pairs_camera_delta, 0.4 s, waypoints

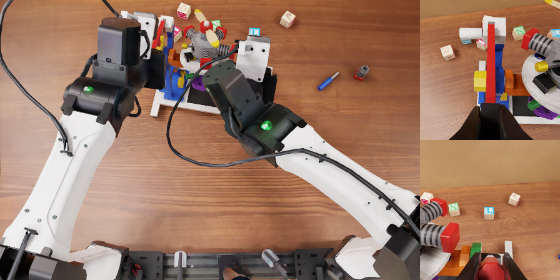R 84 -156 715, 17 -70 69, 99 13 -11, 18. L -122 -169 715, 14 -48 86, 98 16 -7, 14. Camera 886, -1 -30 -95

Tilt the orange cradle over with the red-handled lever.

R: position x=+11 y=-54 z=+17 rotation rx=-16.7 ry=-5.3 rz=+3.3 grip=-4 | L: rotation rx=+0.0 ry=-0.1 rz=+0.2 grip=-3
